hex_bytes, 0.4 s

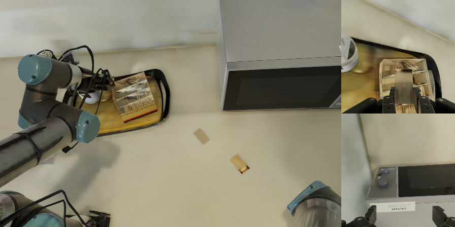R 480 446 332, 3 88 47, -100 -1 9, 87. L -308 697 514, 28 86 42, 91 -38 19, 31. Camera 876, -10 87 48, 99 11 0

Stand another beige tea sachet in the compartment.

8008008008008008000058118EE8C1764730404FFF
